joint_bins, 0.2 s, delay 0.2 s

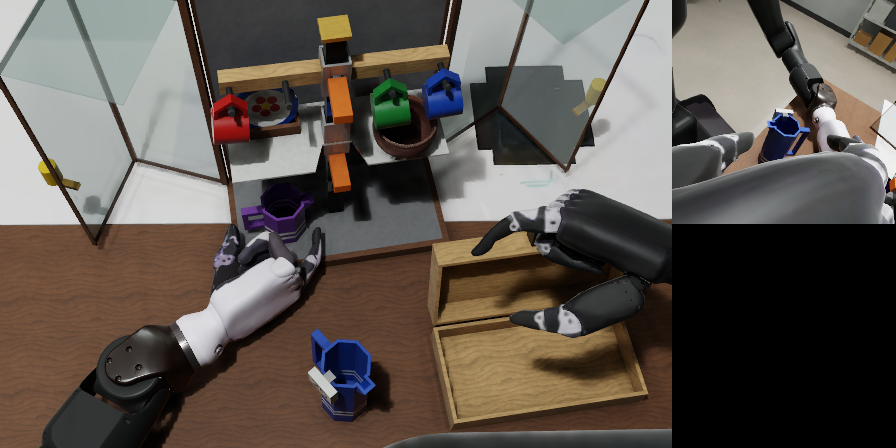R joints -35 -38 9 -22 8 13 46, 364 -81 241, -38 85 -36, 82 49 30, 55, tips -26 82 166, -28 157 171, -36 102 114, -47 103 106, -63 105 95. L joints -27 30 -40 16 137 11 30, 514 132 40, 98 5 -17, 4 -100 -5, 79, tips 14 89 156, 11 183 151, 27 113 100, 43 111 100, 65 111 101. Camera 97 54 858, 46 0 -89, 1 -100 0

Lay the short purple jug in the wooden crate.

128 128 128 128 128 128 128 173 128 128 128 128 128 128 128 128 128 128 128 128 128 128 128 126 125 133 133 130 126 133 253 128 128 128 128 128 128 128 128 128 128 128 128 128 128 128
